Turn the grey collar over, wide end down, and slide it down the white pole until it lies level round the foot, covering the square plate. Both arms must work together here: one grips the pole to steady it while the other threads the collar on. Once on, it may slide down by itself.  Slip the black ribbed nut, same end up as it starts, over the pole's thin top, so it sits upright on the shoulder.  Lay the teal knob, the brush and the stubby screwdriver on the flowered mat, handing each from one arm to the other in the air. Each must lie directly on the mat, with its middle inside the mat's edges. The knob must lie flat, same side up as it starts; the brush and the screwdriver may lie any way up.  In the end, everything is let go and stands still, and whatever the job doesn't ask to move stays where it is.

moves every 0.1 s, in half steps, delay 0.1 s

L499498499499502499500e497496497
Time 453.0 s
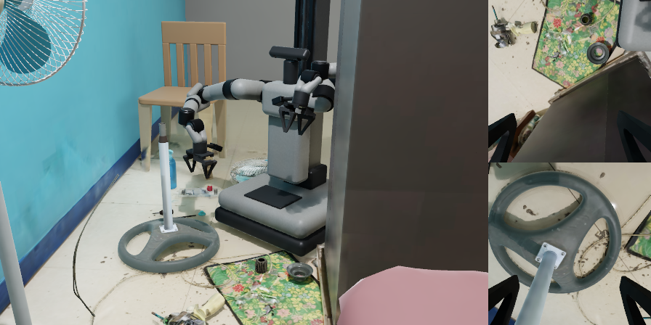C520 R457683703496600499573502431089e455618787 L543623651478595477564532570089e636577698

L490494495495512491500e489482494
L482484489488522484500e477462486
L474476483484532474500e463446482
L470474481482540465500e450434480
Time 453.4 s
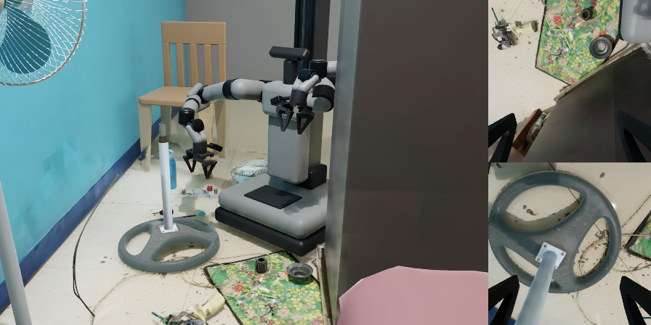C520 R457683703496600499573502431089e455618787 L541621649482595475572530563089e633573696

L464466478477546459500e436426482
L460462482474550453500e424422490
L457460485473552449500e414422497
L455460489472550445500e406426504
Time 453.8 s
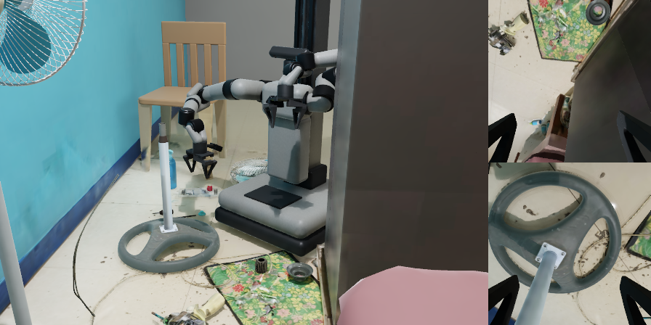C520 R457683703496600499573502431089e455618787 L535616645500594465594512533089e620559693

L456460493472546445500e405436511
L456460496473542446500e407446519
L460462498477538451500e415456522
L464468502480532456500e427468523
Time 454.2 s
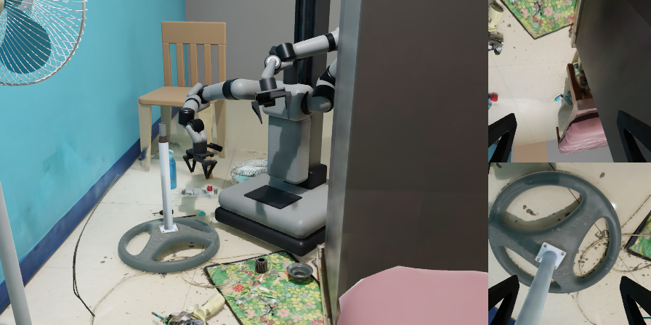C520 R457683703496600499573502431089e455618787 L527609643519583448598479503089e603548695

L473474503483524467500e444478521
L483482505488514481500e465488515
L493488501493506493500e487496509
L497494500
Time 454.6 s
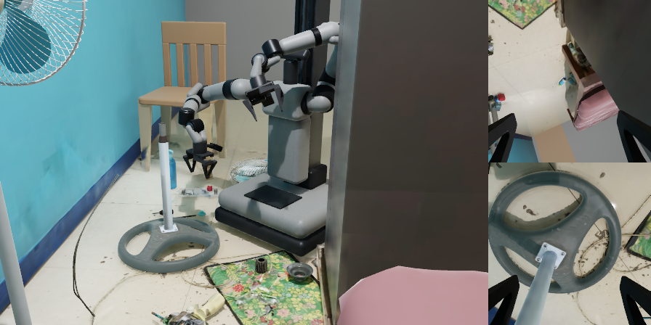C520 R457683703496600499573502431089e455618787 L522605643526574438592461493089e593543698

L497494500
L499494501
L499496501
L500496500
L499496501
L499496501
L500496500
L500496500
L500496500
L499496501
L499496501
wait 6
L498522489499498493500
L494548476499496487500
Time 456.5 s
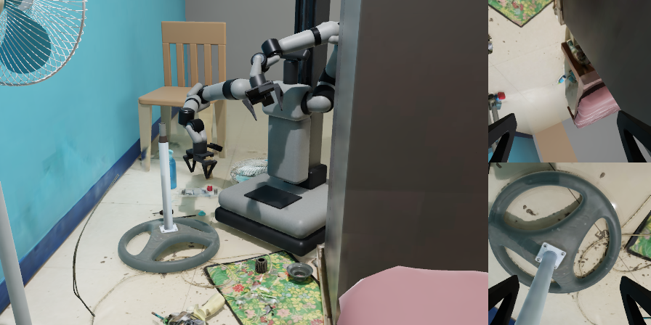C520 R457683703496600499573502431089e455618787 L522605643527573436591460492089e592543697

L497570467501494486500
L503576465504492486500
L500574467504492486500
L500548479502496490500
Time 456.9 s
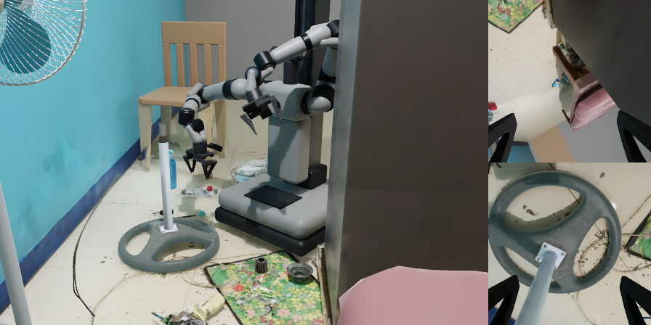C520 R457683703496600499573502431089e455618787 L522616638536569437587451496089e583543693

L505550479503496492500
L507560475503496492500
L511574471505492490500
L508554482505496493500
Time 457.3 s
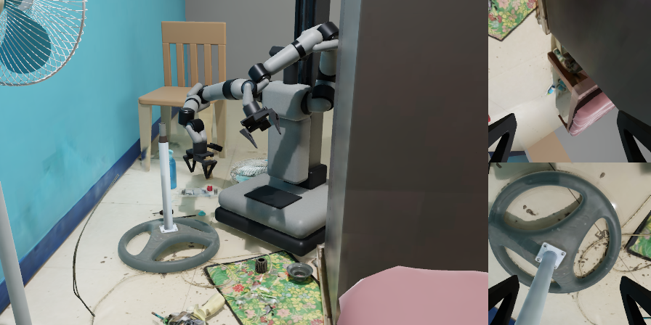C520 R457683703496600499573502431089e455618787 L522626633543567439583445497089e575544687

L505540485503496495500
L508538485504496496500
L511540485504496496500
L511532488
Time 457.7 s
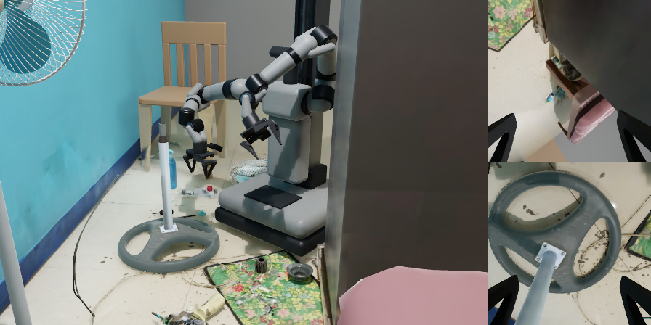C520 R457683703496600499573502431089e455618787 L523634631547567442581441497089e570546683

L506526489501496499500
L506522492
L506520492503496497500
L506520492
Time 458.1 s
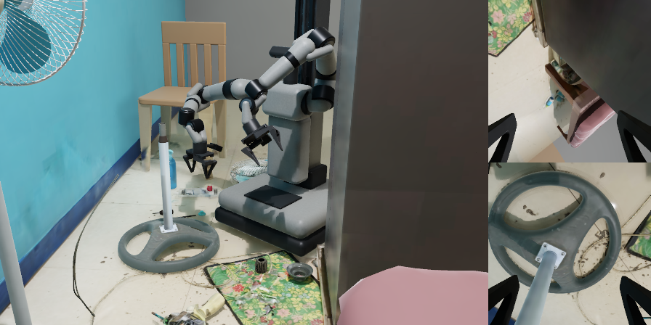C520 R457683703496600499573502431089e455618787 L524638629548567443580440498089e568548680

L506520492e500512479
L509520492e501510477
L506516497501498499500
L507508502
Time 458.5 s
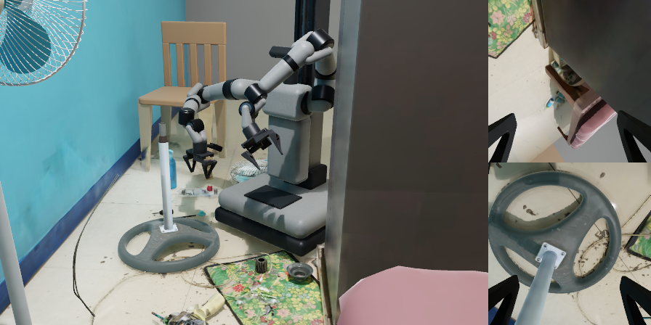C520 R457683703496600499573502431089e455618787 L524641628549566443580440498089e567549678

L504506502
L503504503
L503504503
L504504502
L504504502
L503504503
L503504503
L503504503
L503504503
L503504503
L503504503
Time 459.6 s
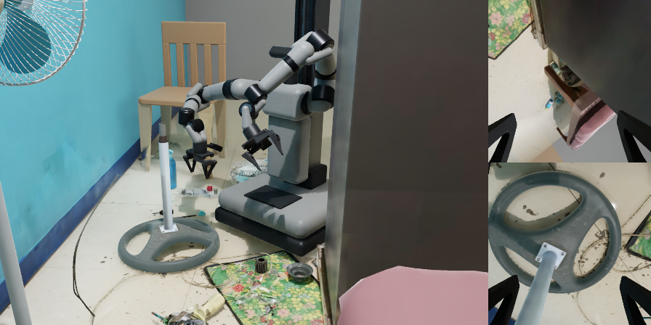C520 R457683703496600499573502431089e455618787 L525642628549566444579439498089e567550677

L501504501
hold
hold
hold
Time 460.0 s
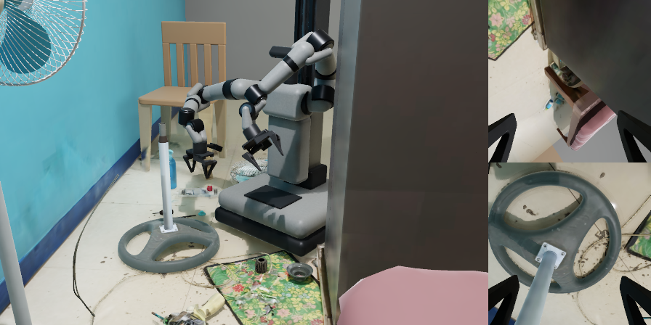C520 R457683703496600499573502431089e455618787 L525642628550566444579439498089e566550677

L497502497e499502496
L488510492504500502500e492510485
L475522485e483518472
L463532474505500503500e475530460
L456548472510498505500e469542447
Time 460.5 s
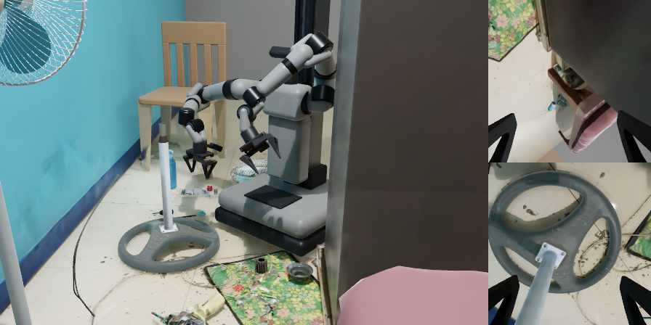C520 R457683703496600499573502431089e455618787 L522645626549568446580440497089e565553673

L449562468511498506500e463556441
L451578466512496505500e460570434
L455596468515492502500e458584433
L462612472517490501500e458598435
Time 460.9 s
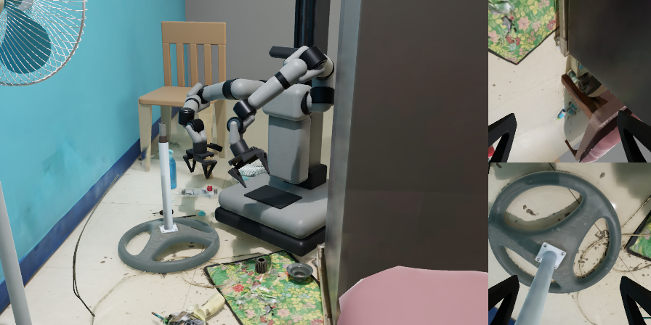C520 R457683703496600499573502431089e455618787 L511657620547574452583445496089e558564662

L473626476518486502500e462608440
L490640482520484501500e469618447
L505650488520480498500e474626456
L524660500522478494500e479630468
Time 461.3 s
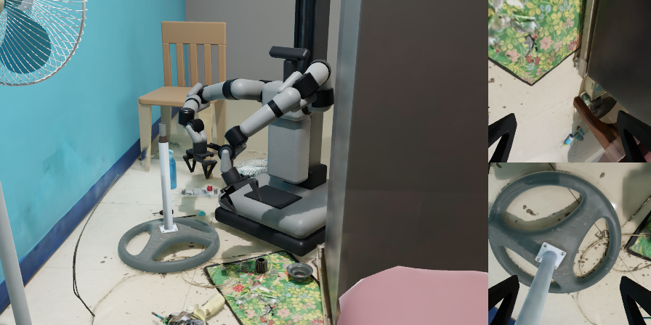C520 R457683703496600499573502431089e455618787 L506681614550580467585447499089e551585651

L542664514522476491500e484630479
L557662527521476487500e489628491
L569654538521476484500e494622500
L578644548521476484500e500612508
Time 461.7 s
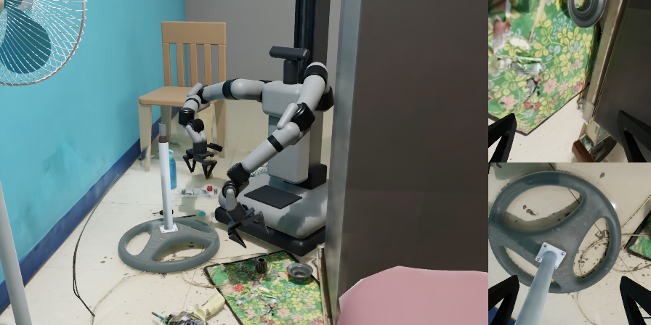C520 R457683703496600499573502431089e455618787 L515712616558580487581442506089e549609647

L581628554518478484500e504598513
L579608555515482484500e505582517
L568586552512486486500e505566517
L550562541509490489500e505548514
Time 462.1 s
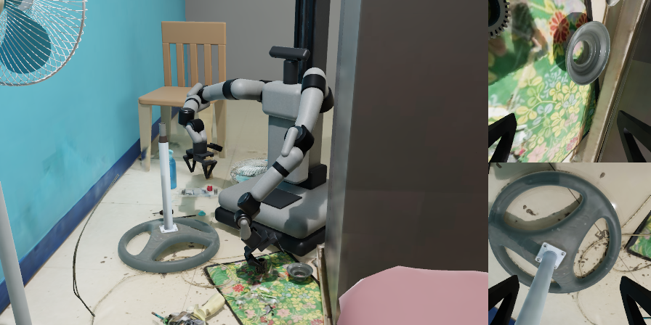C520 R457683703496600499573502431089e455618787 L530736627567574505573433511089e549627649

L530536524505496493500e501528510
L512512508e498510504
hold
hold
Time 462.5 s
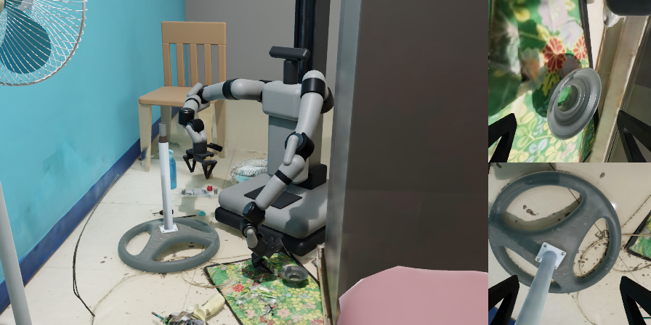C520 R457683703496600499573502431089e455618787 L536742631570571510570429511089e550633651

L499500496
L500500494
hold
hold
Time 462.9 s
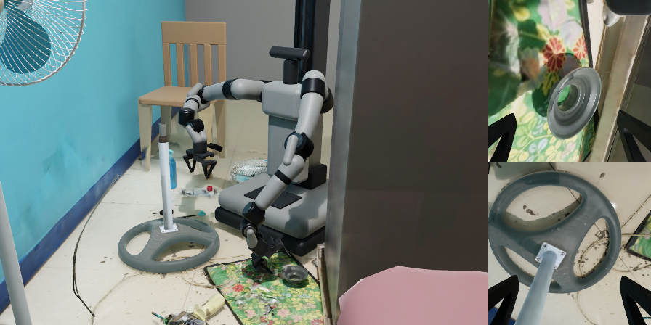C520 R457683703496600499573502431089e455618787 L536742631570571510570429511089e550633651

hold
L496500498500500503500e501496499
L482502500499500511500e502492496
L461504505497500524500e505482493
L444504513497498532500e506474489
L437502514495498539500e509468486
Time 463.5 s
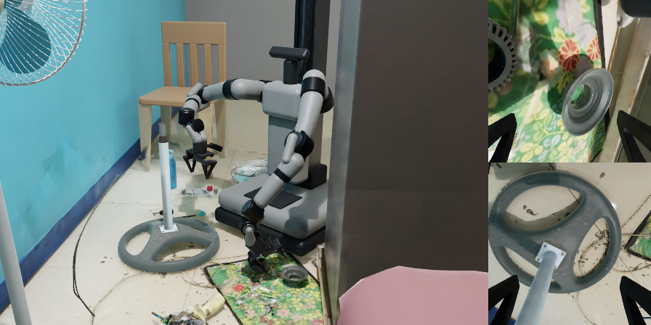C520 R457683703496600499573502431089e455618787 L530743633562578509577437510089e550631650

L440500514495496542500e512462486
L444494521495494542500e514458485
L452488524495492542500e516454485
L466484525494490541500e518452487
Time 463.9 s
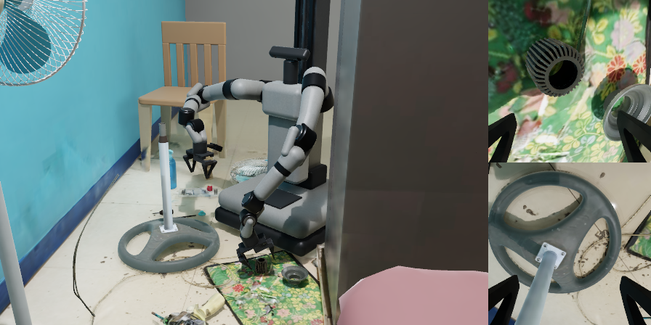C520 R457683703496600499573502431089e455618787 L518744637536593507592463514089e552624648

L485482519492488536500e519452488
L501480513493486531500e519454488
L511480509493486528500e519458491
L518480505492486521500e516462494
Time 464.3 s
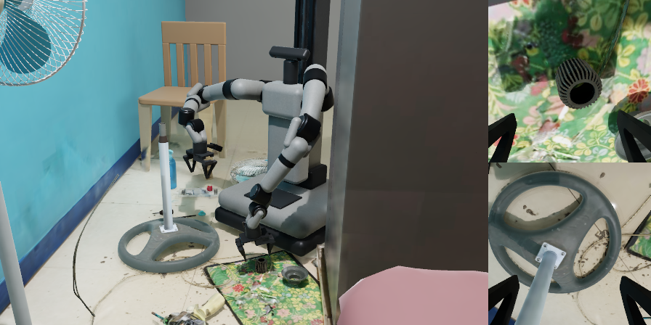C520 R457683703496600499573502431089e455618787 L514741642511599504597488522089e555616646

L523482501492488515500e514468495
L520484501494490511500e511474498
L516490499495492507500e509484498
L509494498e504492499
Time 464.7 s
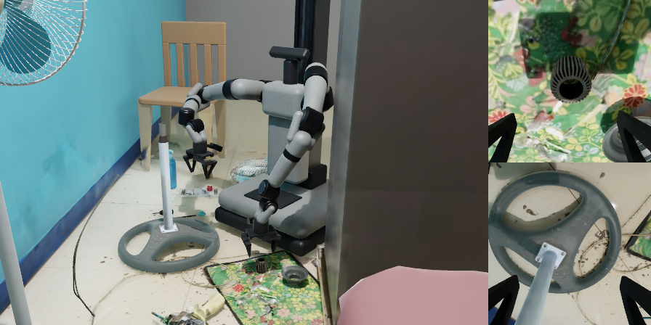C520 R457683703496600499573502431089e455618787 L518738642501600500596499529089e557610645

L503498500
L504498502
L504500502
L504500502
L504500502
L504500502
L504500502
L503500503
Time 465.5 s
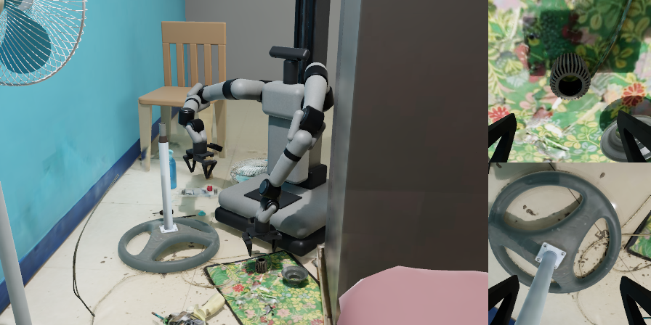C520 R457683703496600499573502431089e455618787 L518737642500600499595500530089e557609645

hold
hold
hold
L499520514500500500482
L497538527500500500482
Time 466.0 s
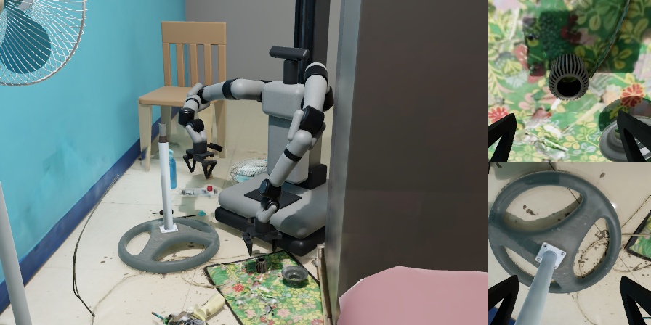C520 R457683703496600499573502431089e455618787 L518738642500600499595500531085e557610645

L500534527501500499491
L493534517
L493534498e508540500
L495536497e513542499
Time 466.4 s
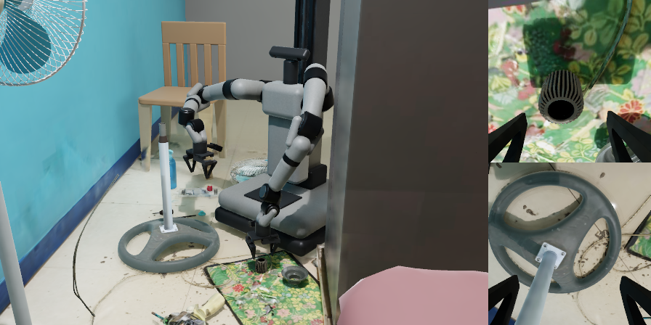C520 R457683703496600499573502431089e455618787 L519744645500600499595500531071e556615645

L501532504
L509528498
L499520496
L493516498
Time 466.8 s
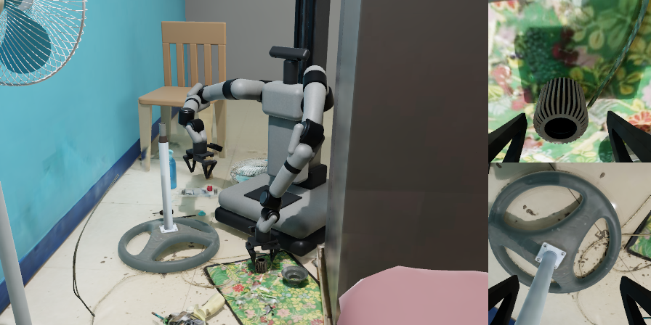C520 R457683703496600499573502431089e455618787 L519750645501600499595500532071e558621646

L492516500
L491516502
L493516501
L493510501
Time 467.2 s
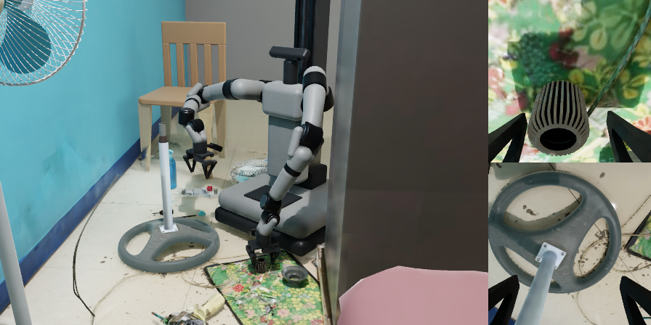C520 R457683703496600499573502431089e455618787 L520753645501600499595500532071e557624647

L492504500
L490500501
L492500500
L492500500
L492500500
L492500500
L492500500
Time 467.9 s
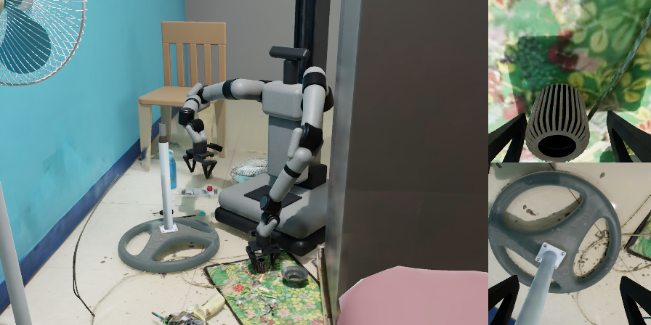C520 R457683703496600499573502431089e455618787 L520753645501600499595500532071e557625647

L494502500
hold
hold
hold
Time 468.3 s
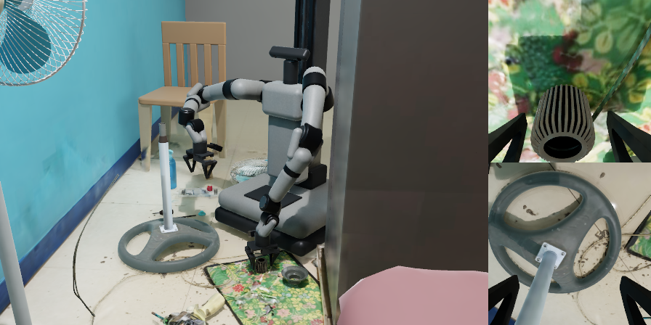C520 R457683703496600499573502431089e455618787 L519753645500600499595500532071e557625647

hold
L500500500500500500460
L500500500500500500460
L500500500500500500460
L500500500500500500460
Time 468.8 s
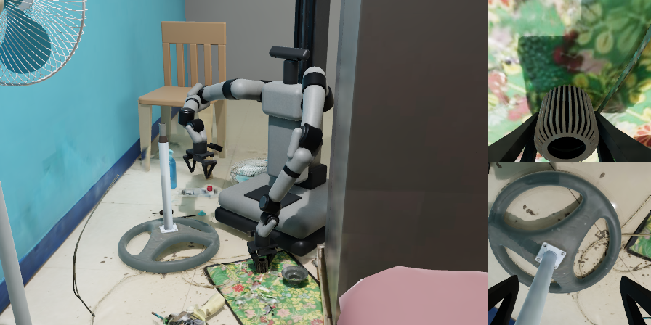C520 R457683703496600499573502431089e455618787 L519754645500600499595500532046e557625647

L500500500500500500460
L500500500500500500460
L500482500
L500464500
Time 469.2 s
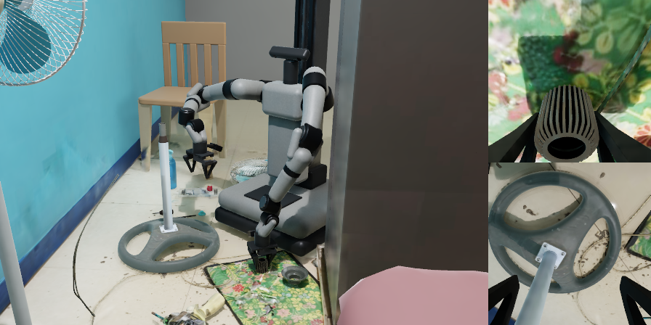C520 R457683703496600499573502431089e455618787 L518753645500600499595500531046e557625647

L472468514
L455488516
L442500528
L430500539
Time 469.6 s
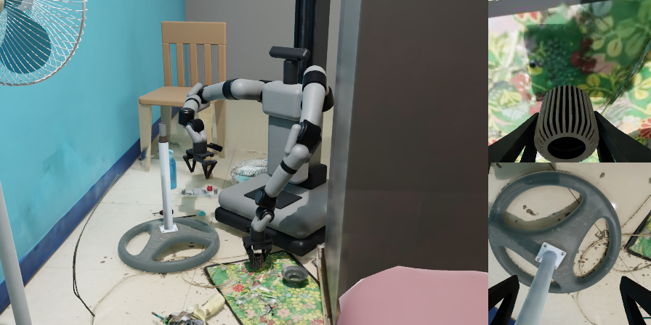C520 R457683703496600499573502431089e455618787 L512749647500600498595501531046e555622647

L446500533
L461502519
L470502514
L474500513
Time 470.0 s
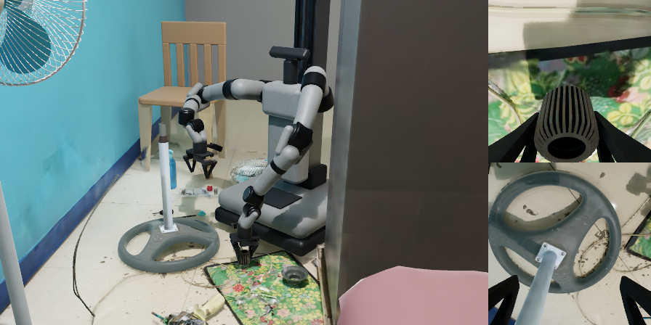C520 R457683703496600499573502431089e455618787 L501749652499600499595501530046e548625650

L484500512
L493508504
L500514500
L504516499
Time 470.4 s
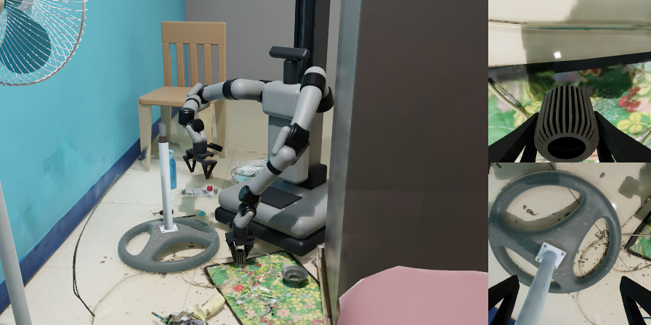C520 R457683703496600499573502431089e455618787 L498750654499600499595501531046e546626652

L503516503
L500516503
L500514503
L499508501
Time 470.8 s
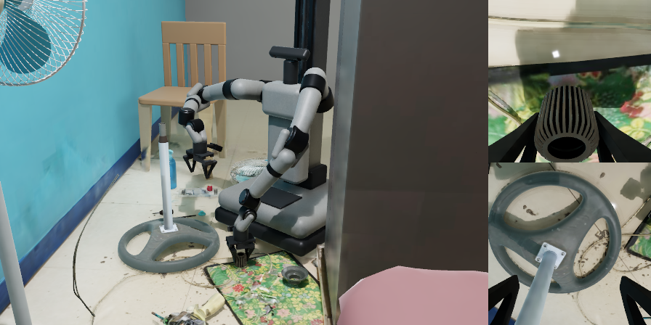C520 R457683703496600499573502431089e455618787 L498753653500600499595500532046e546629653

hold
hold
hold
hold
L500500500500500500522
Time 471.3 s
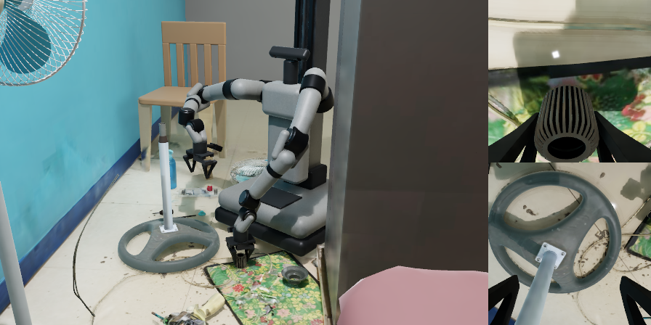C520 R457683703496600499573502431089e455618787 L498754654500600499595500532046e546630653

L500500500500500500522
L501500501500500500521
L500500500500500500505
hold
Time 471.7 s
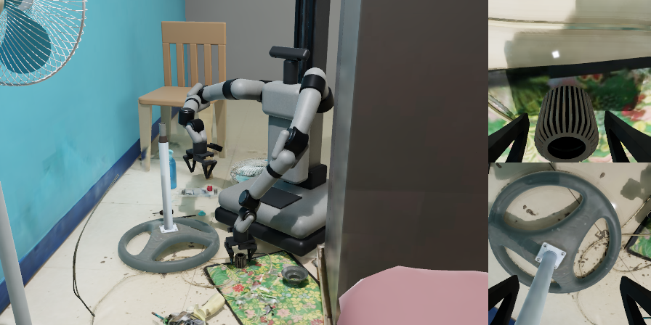C520 R457683703496600499573502431089e455618787 L498754654500600499595500532067e546629653

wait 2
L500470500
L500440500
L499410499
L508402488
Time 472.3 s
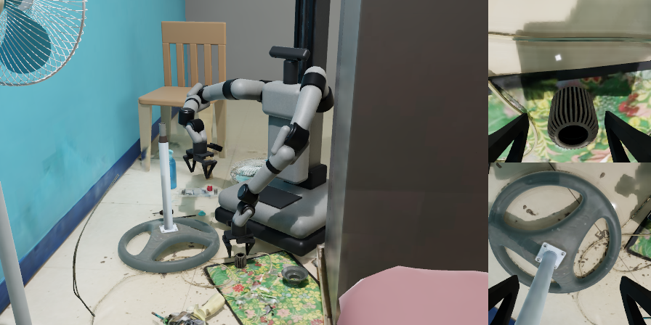C520 R457683703496600499573502431089e455618787 L496746656498600500595501530067e546624651

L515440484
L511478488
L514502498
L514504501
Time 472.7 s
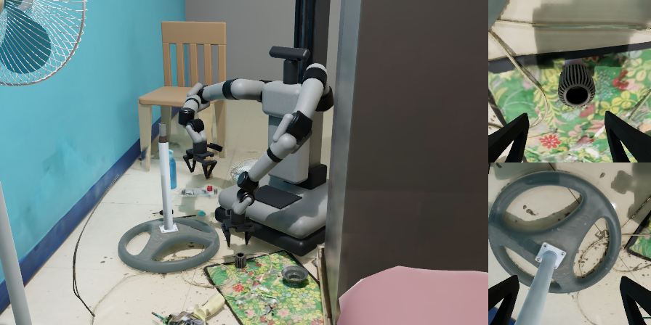C520 R457683703496600499573502431089e455618787 L495735654498600499595502530067e548615648

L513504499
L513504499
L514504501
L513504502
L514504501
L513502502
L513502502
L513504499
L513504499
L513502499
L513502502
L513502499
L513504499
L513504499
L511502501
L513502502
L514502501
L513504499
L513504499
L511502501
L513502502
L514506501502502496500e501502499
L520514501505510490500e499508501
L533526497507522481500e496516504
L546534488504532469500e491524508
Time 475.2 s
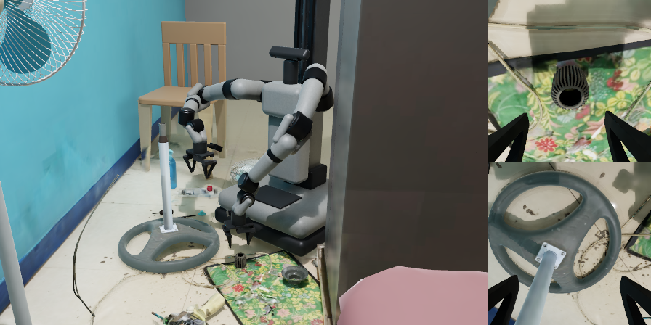C520 R457683703496600499573502431089e455618787 L498737654503600501597497526067e548616649

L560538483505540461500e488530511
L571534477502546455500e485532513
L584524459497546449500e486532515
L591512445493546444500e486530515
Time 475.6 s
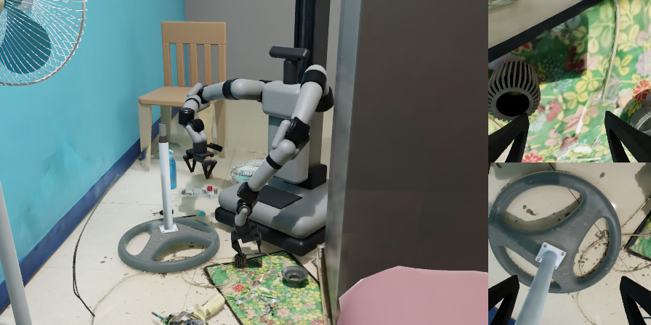C520 R457683703496600499573502431089e455618787 L511743649532595498595468497067e546621651

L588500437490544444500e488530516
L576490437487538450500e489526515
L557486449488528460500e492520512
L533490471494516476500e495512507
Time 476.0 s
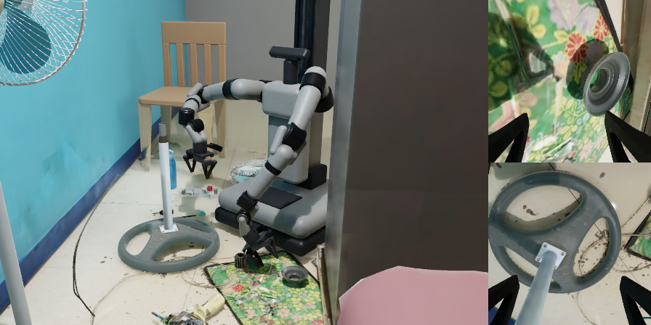C520 R457683703496600499573502431089e455618787 L528743636561576478572435476067e544626653

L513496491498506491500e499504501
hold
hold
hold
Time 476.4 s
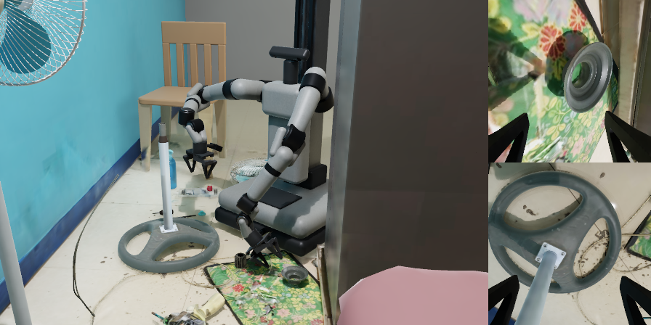C520 R457683703496600499573502431089e455618787 L531742634565571474566430474067e543628654

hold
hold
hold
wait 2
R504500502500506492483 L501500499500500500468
